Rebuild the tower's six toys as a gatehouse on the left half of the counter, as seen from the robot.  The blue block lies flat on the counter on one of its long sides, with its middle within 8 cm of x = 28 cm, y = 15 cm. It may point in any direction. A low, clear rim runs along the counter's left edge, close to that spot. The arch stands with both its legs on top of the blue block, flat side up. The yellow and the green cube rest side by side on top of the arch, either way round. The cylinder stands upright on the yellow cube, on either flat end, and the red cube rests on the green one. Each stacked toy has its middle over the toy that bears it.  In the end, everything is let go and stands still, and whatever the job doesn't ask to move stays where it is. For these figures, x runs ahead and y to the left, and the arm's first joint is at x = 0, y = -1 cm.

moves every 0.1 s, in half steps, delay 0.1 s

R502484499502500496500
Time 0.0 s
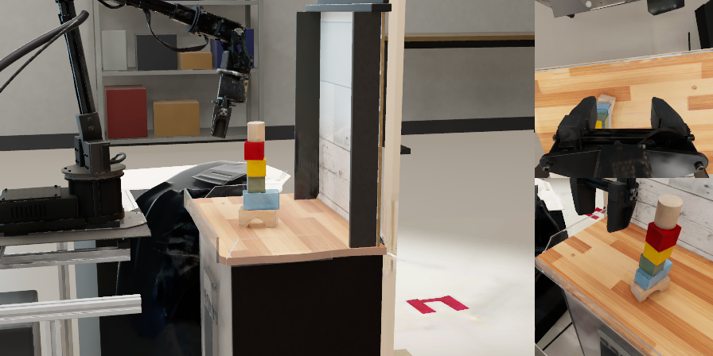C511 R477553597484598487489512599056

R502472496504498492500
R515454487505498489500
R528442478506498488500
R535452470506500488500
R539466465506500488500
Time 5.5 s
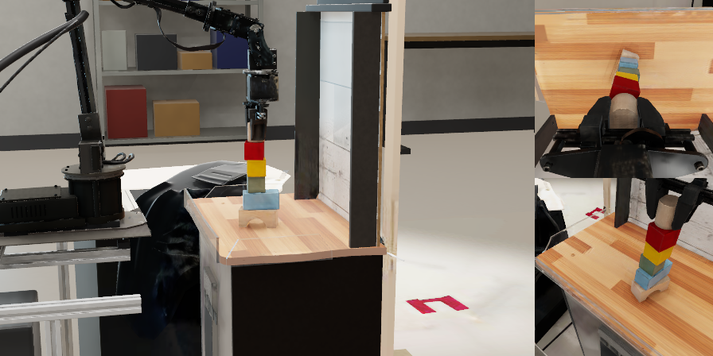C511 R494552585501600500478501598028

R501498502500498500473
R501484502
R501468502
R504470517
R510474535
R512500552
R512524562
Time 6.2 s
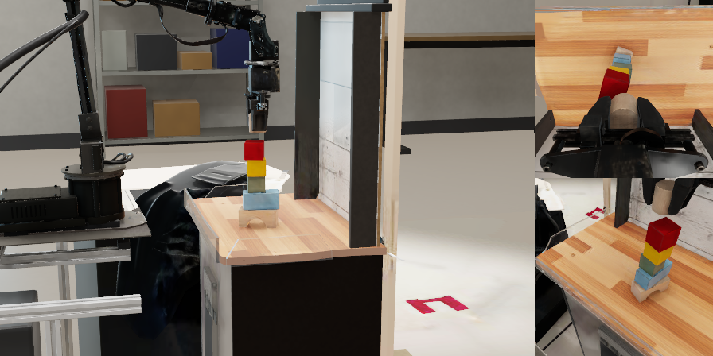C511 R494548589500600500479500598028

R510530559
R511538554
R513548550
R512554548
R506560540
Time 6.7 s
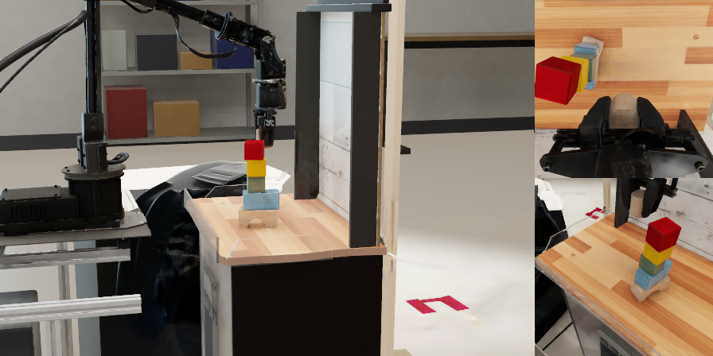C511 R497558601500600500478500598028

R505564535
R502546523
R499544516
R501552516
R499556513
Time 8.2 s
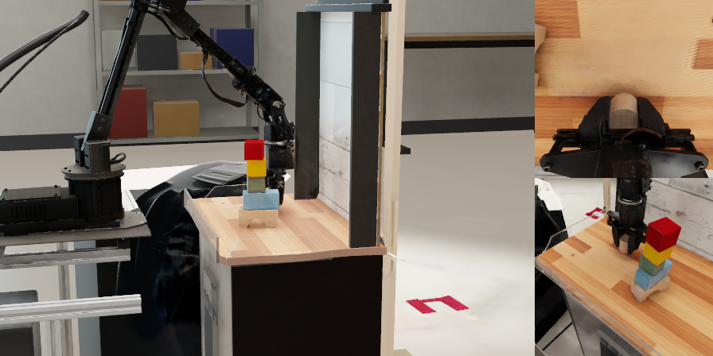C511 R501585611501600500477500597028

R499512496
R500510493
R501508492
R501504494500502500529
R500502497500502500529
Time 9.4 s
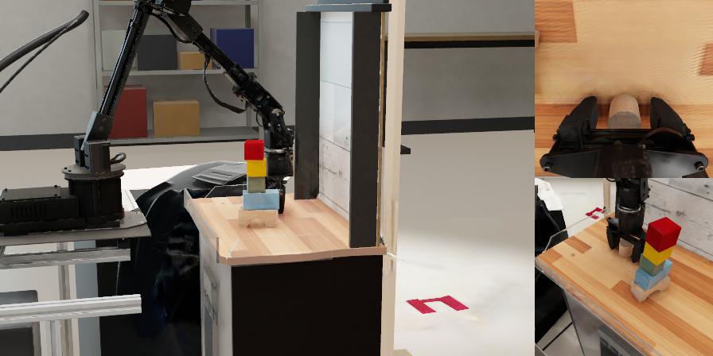C511 R500588610500600500477500597055

R503410498502504499500
R505388494502506496500
R506378488501510494500
R506378477501514492500
R503386466501514492500
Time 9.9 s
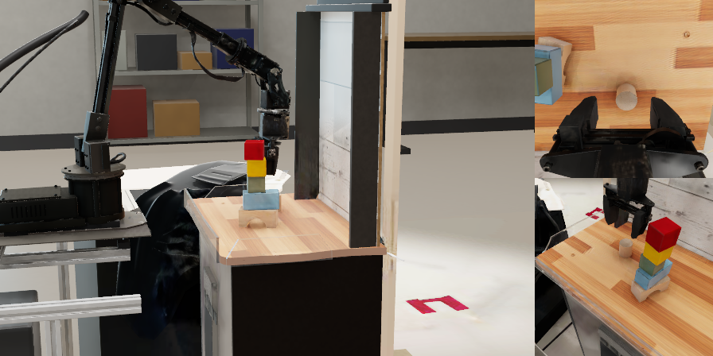C511 R497568609495600499482500598055

R500408454501512494500
R496422449501514494500
R492444442499514496500
R493458441500512493500
R492476442499512496500
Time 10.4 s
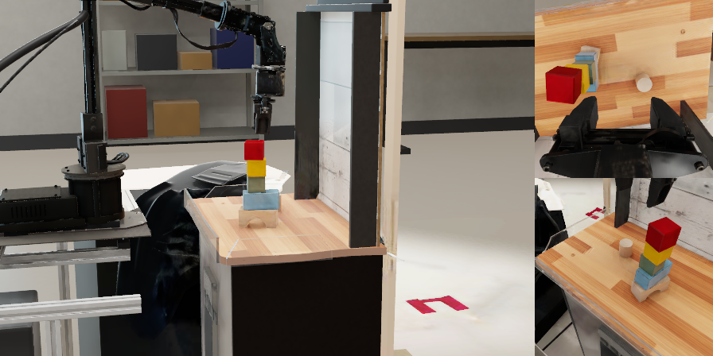C511 R496550599498600502493498600055

R490486444499512498500
R487496450497512500500
R489500456497512500500
R495498472497508500500
R496500476496508498500
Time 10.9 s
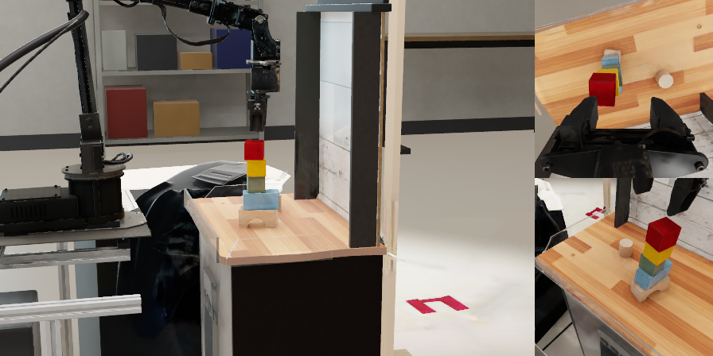C511 R494548590499600502503498600055

R494504475496508498500
R494502477497506500500
R499502481498508497500
R499504481498508497500
R499504484498508497500
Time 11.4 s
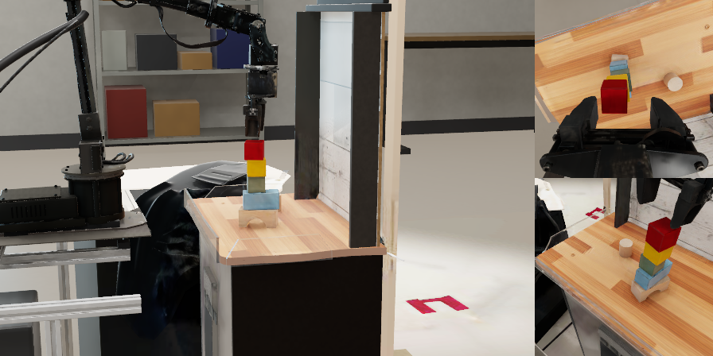C511 R493550586498600502507498600055

R499504491498506497500
R499504498
R500504500
hold
R499498496
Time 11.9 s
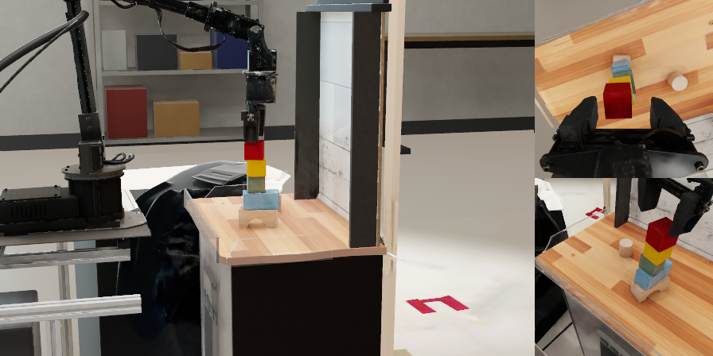C511 R493552586498600502511498599055

R501496494
R501496494
R501496494
R502496496
R499496496
R501496494
R501496494
R501496494
R502496496
R499496496
R501496494
R501496494
R501496494
R502496496
R499496496
R501496494
R501496494
R501496494
R502496496
R499496496
R501496494
R501496494
R501496494
R502506489
R503516483
R500512486
R500512490
R500514493
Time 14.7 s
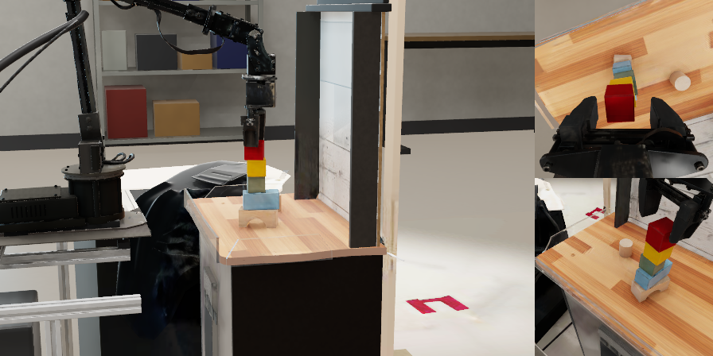C511 R493554585500600502512498599055

R500510493
R500508493
R501512492
R500512493
R500510493
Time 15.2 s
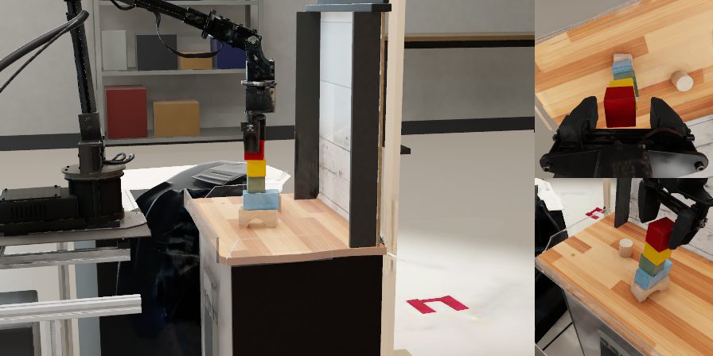C511 R493556585502600502512498599055

R499506496498500501460
R500502500498500501460
R500500500497498500460
R500500497497498500472
R499500496497500500472
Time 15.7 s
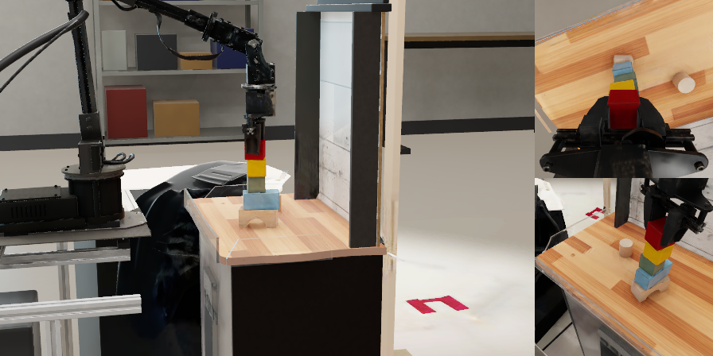C511 R493557585501600502512498599028

R499500496497500500472
R499500496
R501500494
R501500494
R501500494
R501500494
R501500494
R501500494
R499500496
hold
R499500496
R499500496
R500486497
R500470497
R514468512499494498490
R524474527500490500490
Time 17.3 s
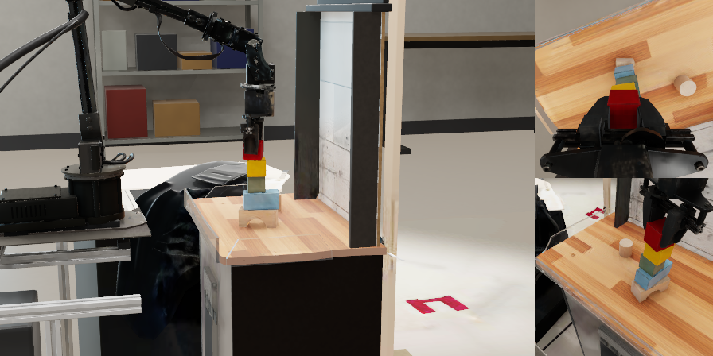C511 R493557585499600501511499599028

R538490544499490498490
R542508556500490500490
R538514554498490501490
R535528551500490500490
R534540549500490500490
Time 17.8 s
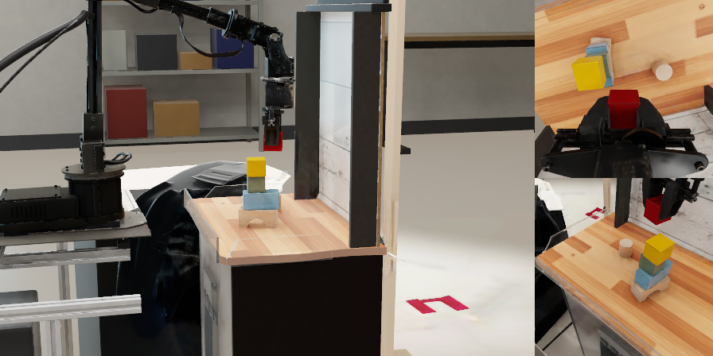C511 R501556595500600501504499600028

R530538543500492500490
R526546538500490500490
R524556534500490500490
R515536521500492500490
R510532515500492500490
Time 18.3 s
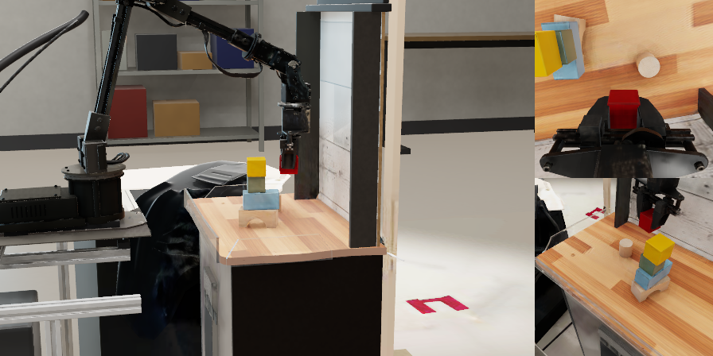C511 R507568603498600500497500600028

R514540517502490499490
R510546515500486500490
R509544513500486500490
R507536510500488500490
R505532507500488500490
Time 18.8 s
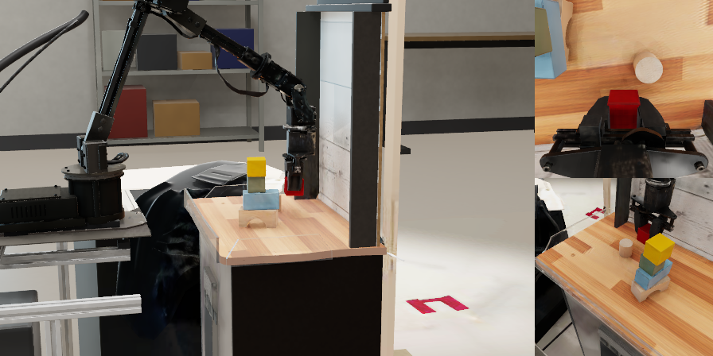C511 R510578605499600499489500599028

R505526507502488499490
R502522506502488499490
R502514506500492500490
R502510506
R501512504502496499490
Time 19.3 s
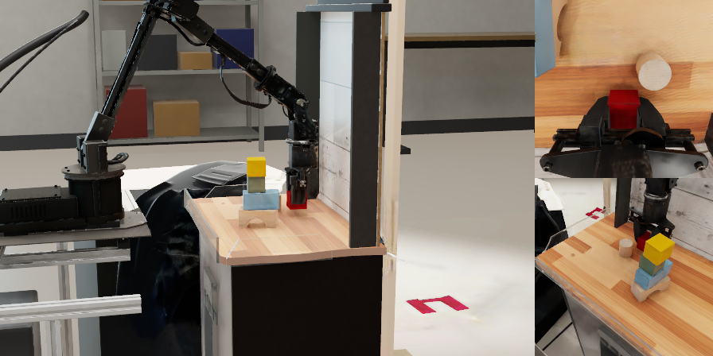C511 R511584606499600499481501598028

R501510504
R503506500
R502508496
R503506493
R502504496501498502528
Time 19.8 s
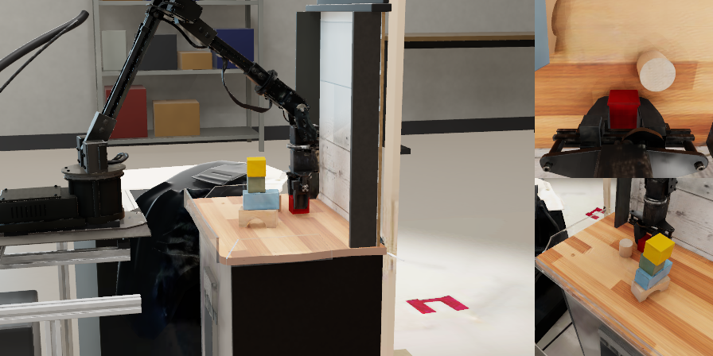C511 R512586606501600500479500598028

R500502500501498502528
R500500500500500500523
R500498500502500499506
hold
hold
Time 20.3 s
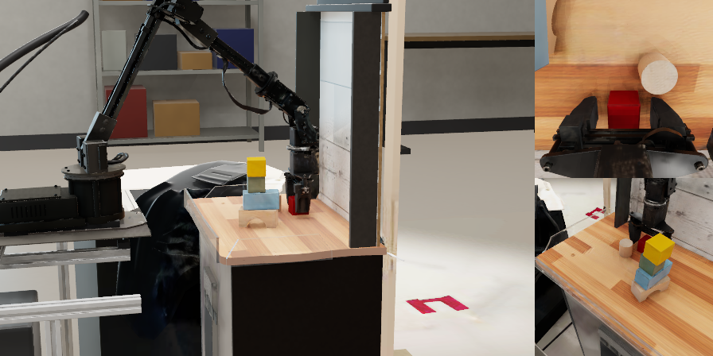C511 R512587606501600500477501597055

hold
hold
R501482502
R502464499
R499436498500502500500
R499410496
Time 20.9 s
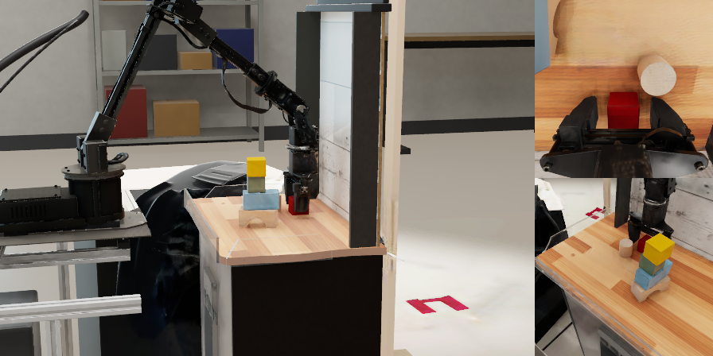C511 R511585606499600499477500597055

R493394483500504497500
R487390470501506494500
R477406460501506494500
R471424452499506496500
R470442453500506497500
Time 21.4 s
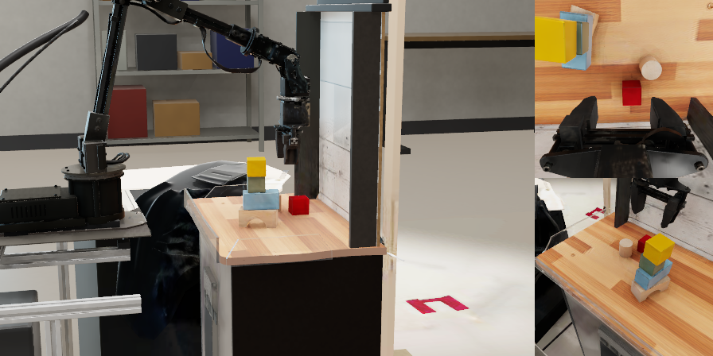C511 R506562601500600501481499598055

R466460451
R468474454499506498500
R470480457499506498500
R474486462500504500500
R476492466498506501500
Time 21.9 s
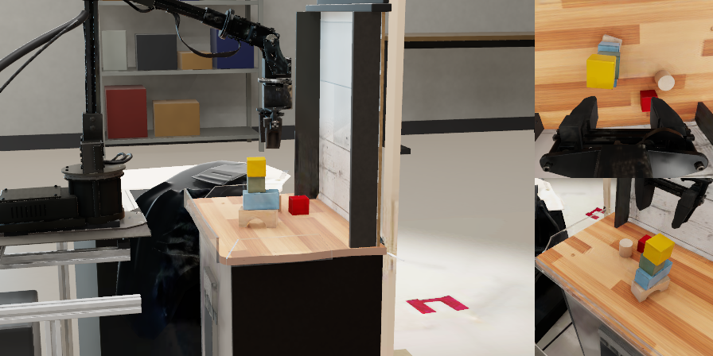C511 R499555591501600502484498599055

R485496479
R487498482
R486502480497504500500
R490502482
R493504486
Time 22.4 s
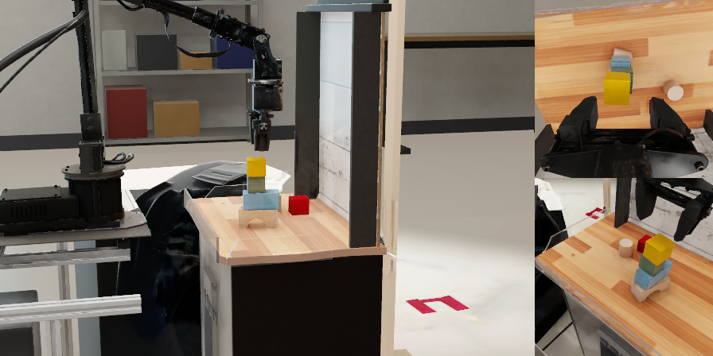C511 R495556587499600502487498599055

R495508489497504500500
R498506490
R498506494
R498508501
R500506500
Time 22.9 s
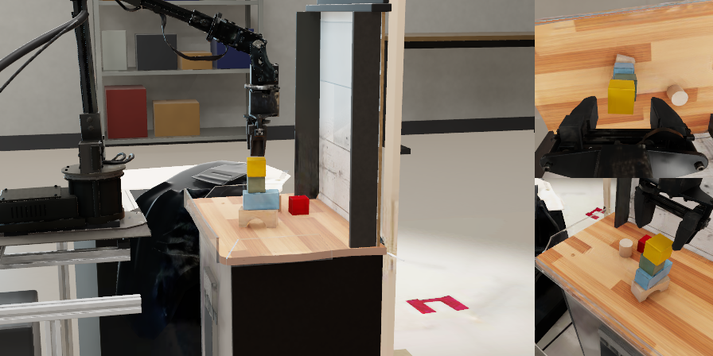C511 R494558585499600502489498599055

hold
hold
hold
hold
R499512498
R500520500
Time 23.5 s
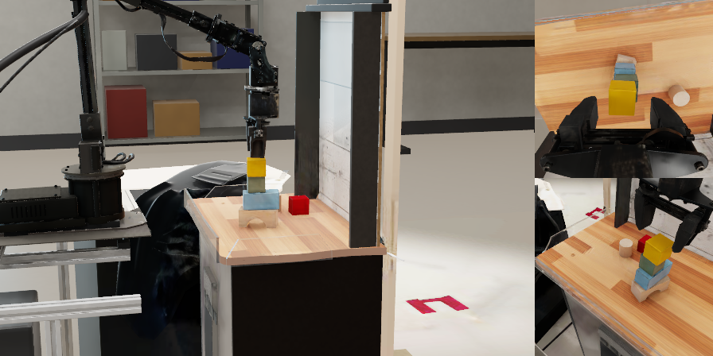C511 R494559585499600501489499599055

R499514498
R500512500
R500514500
R499514498
R499516498
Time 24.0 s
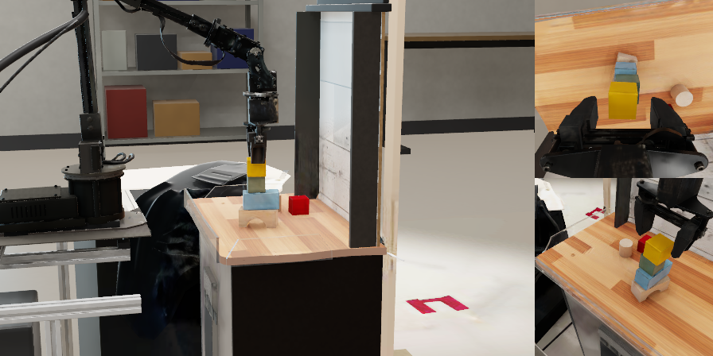C511 R494561585502600501489499599055

R499518498
R498512501
R498508501
R500508500
R500508500501500502460
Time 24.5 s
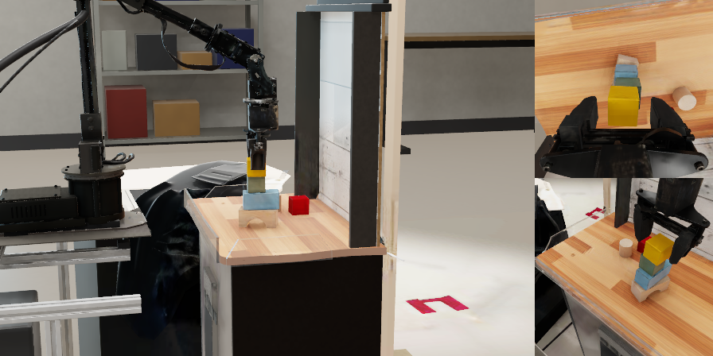C511 R494563585502600501490499599055

R500506500501500502460
R498504501501500502460
R498504501501500502473
R498502501501500502473
R498502501501500502473
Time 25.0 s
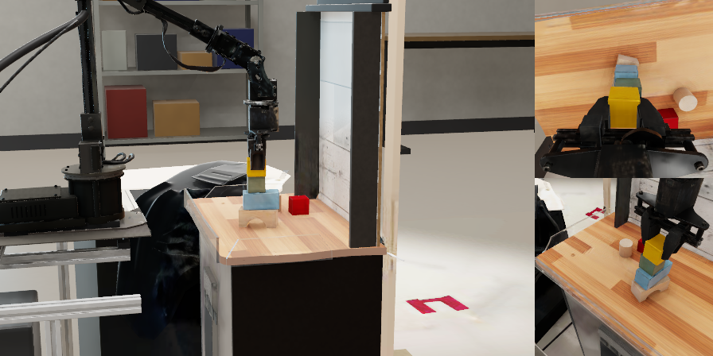C511 R494564585502600501490499599028

hold
R500504503
hold
R498504501
hold
R498504501
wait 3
R498486501
R498470501
R492470513499498498490
R480472524499496498490
R467492540
R459508553500494497490
R464512542502492499490
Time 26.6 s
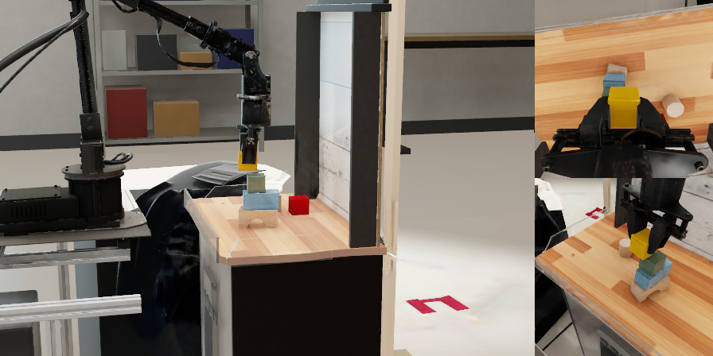C511 R489563590498600500489500599028

R470520541502492496490
R465536541
R471528528
R474534518498494504490
R482538523
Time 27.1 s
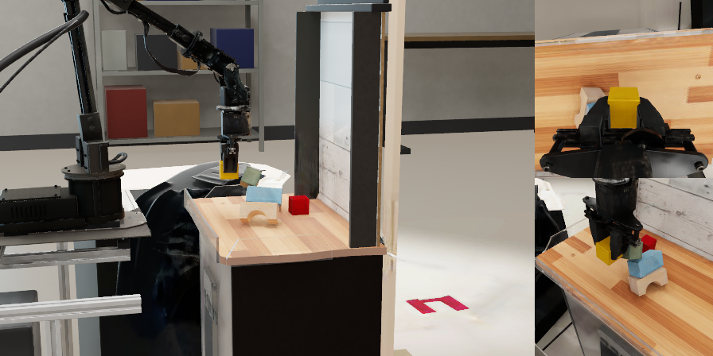C511 R482568598501600501485500599028

R480542521500494500490
R484540519500492500490
R488536514
R490532510500496503490
R495518506
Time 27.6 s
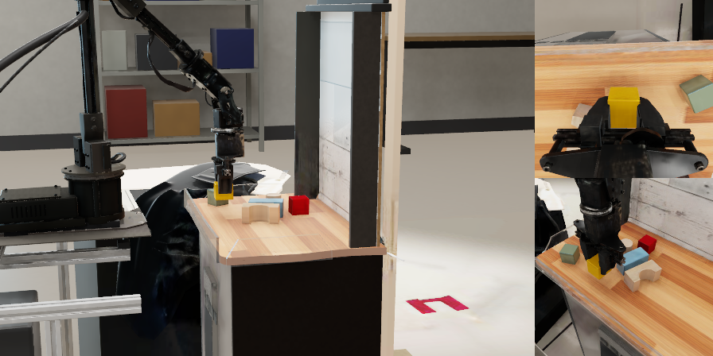C511 R479579602502600500481500598028

R497514507
R499516506502498499490
R496514505
R496512505
R498512504501498502490
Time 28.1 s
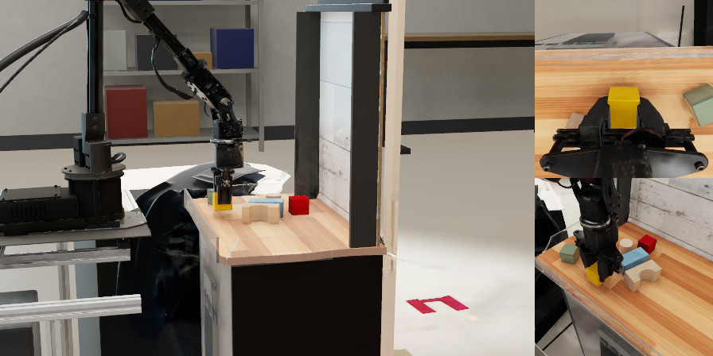C511 R479583602501600500480501598028

R500510503
R500510500
R503510498
R500506497
R500502500502500499529
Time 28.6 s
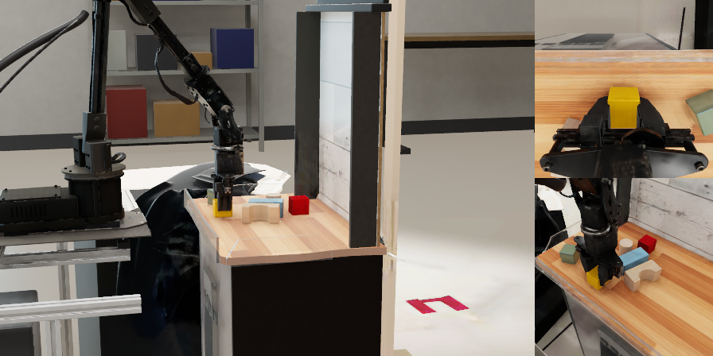C511 R479586602501600500478501597028

R501502502502500499529
R500502500502500499523
R500500500500500500505
hold
hold
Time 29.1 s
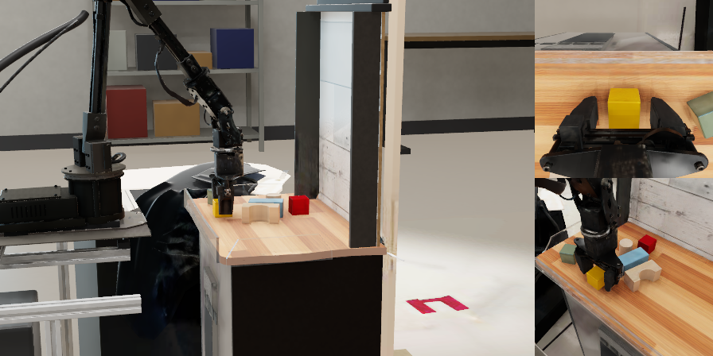C511 R479586602501600500477500597055

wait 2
R501482502
R501468502
R506458501502504499500
R513454501503506498500
R532460500502510496500
R550470499502514496500
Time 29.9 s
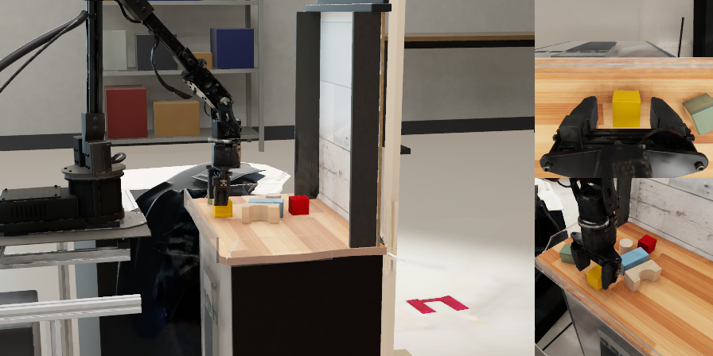C511 R477581601497600498479501598055

R552480498502516496478
R547490494500518497478
R540494494500516500488
R535498495500516500500
R523500494498512501500
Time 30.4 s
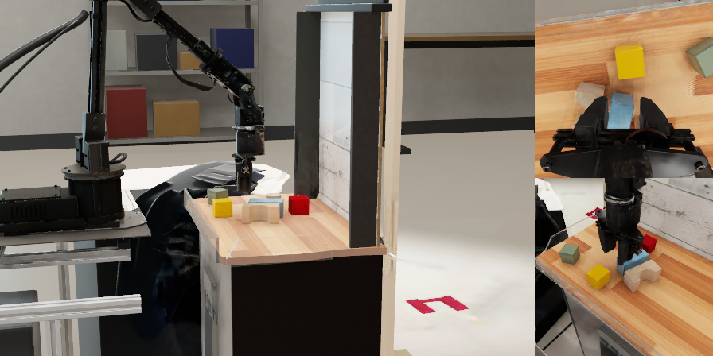C511 R489577602501600501491499600034

R519502496498510501500
R520502498500512500500
R518500497500510500500
R512504496500510500500
R512508496500512500500
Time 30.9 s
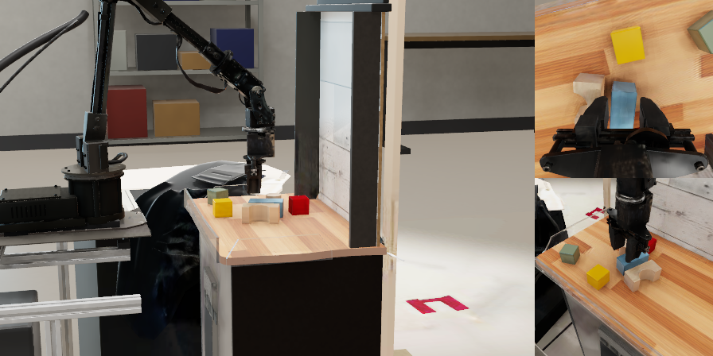C511 R492578601500600500500500600034

R510506498500508500500
R506506501
R500508503
R498506504
hold
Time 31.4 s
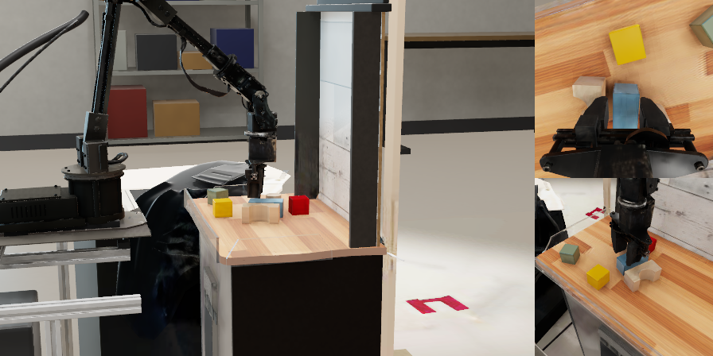C511 R493579601499600500504500600034

hold
R504498502
hold
R503510500
R504522499
R503518500
R500516500
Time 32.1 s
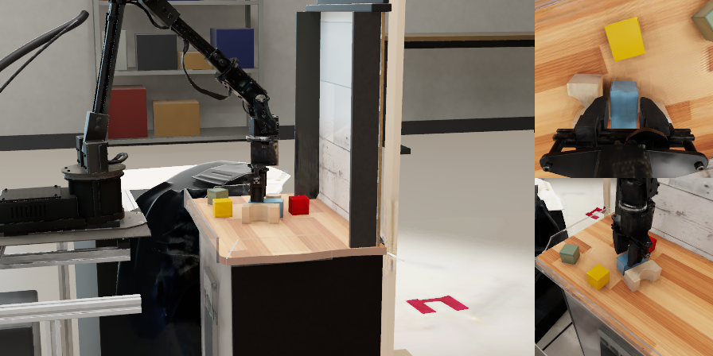C511 R494582601501600500505500600034

R501516502
R500516500
R499516498
R497518500
R497512500
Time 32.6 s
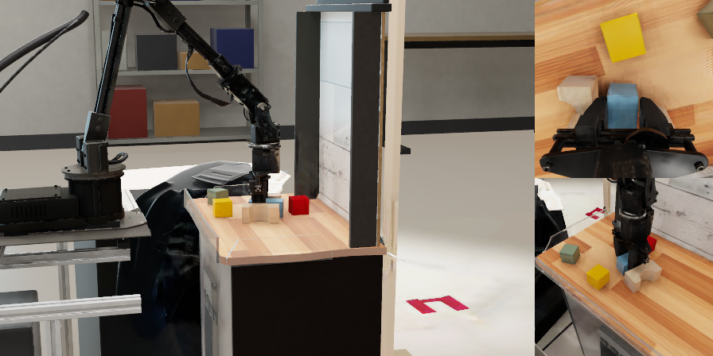C511 R495585602501600500505500600034

R497510500
R496510501
R497508500500502500466
R498504501500500500466
R498502501500500500472
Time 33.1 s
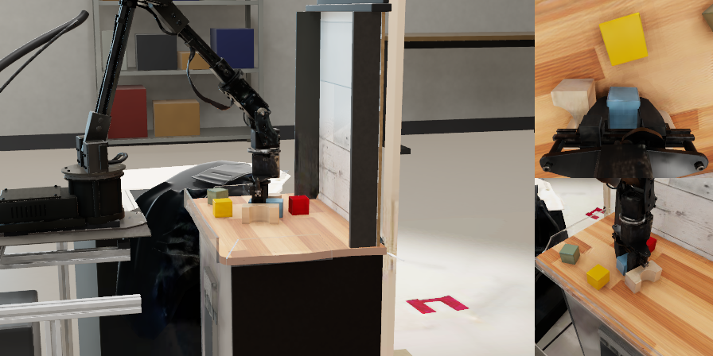C511 R495587602501600500505500600028

R497502500500500500472
R497502500500500500472
hold
R500486500
R500468500
R498444501
R498428504500498500490
R497434531502494496490
R494448555504490495490
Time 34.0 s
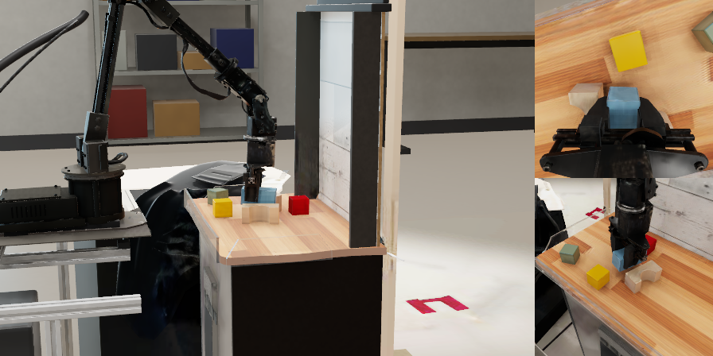C511 R492580601496600499505501600028

R494466548502490496490
R491484553500490497490
R488494567500490497490
R487498555500488497490
R488508550500486500490
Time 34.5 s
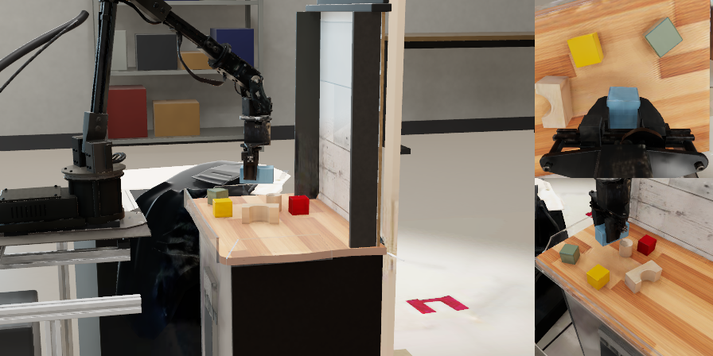C511 R490574614500600501498499600028

R489516554500488500490
R488524550500488500490
R488530542500486500490
R497530534500486500490
R499528527500486500490
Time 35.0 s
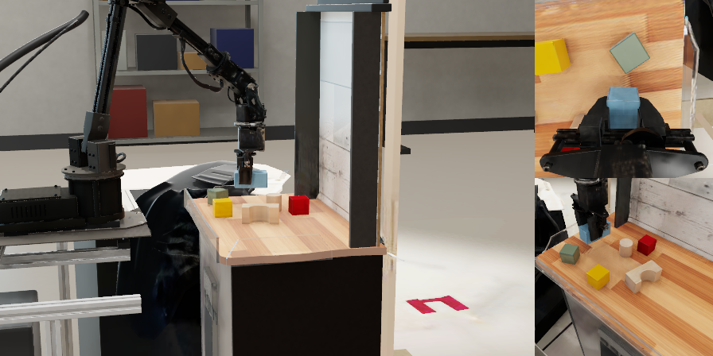C511 R487579624499600499489501599028

R500516517502492499490
R499514513502492499490
R502516513502490499490
R500512510502492499490
R501510509502494499490
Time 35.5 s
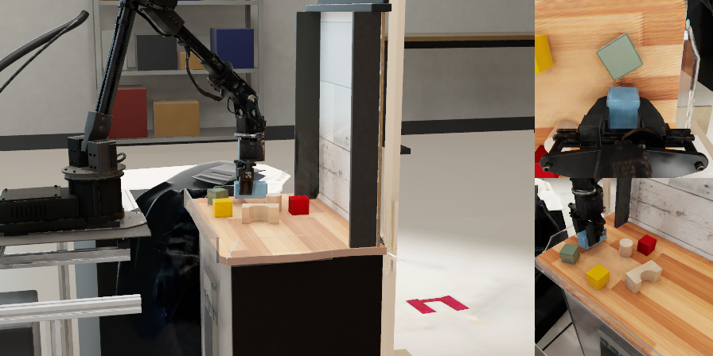C511 R487584626499600498482501598028

R502510506502494499490
R500510507
R501510502
R502510496
R502508496
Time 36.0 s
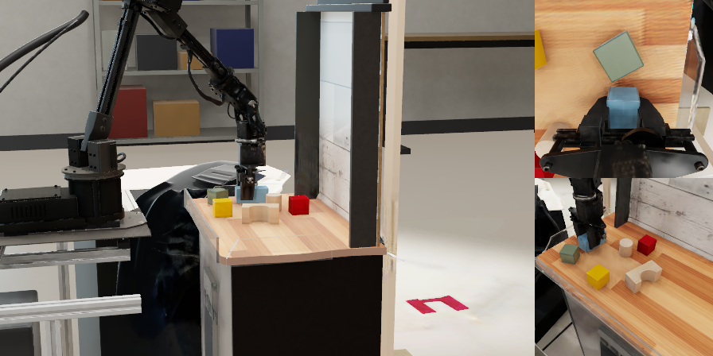C511 R488587627500600499480501598028

R502504499502498499528
R501504502502498499529
R501502502500498500523
R500500503500498500505
hold
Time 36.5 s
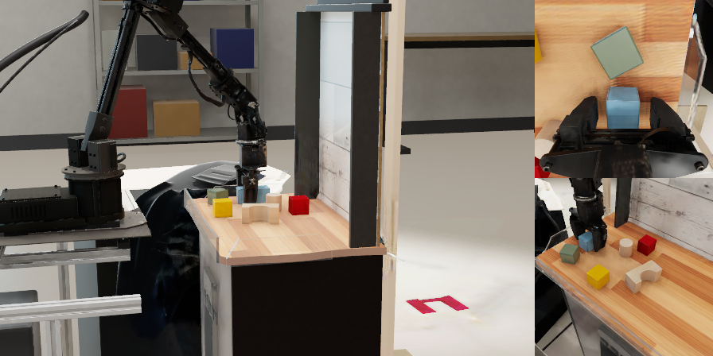C511 R489587627501600500478500598055

hold
R501486502
R501470502
R503452498502502499500
R503444493501506502500
R511446470503510500500
R524456447503514500500
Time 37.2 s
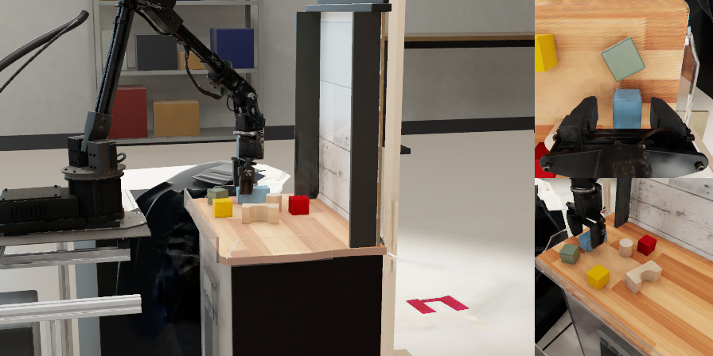C511 R487582625498600498479502598055

R522470455500514500500
R520480452501514502500
R520486437501512504500
R520488445501512504500
R516492445500514507500
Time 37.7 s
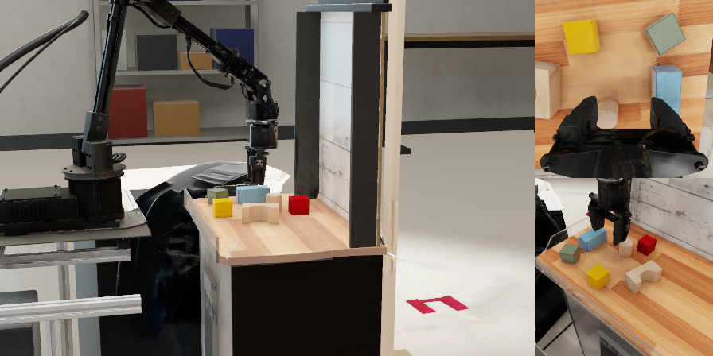C511 R493576614497600499489501599055

R517496440501514509500
R517498437501514512500
R516502443499514513500
R516502453500512514500
R515502458502510513500
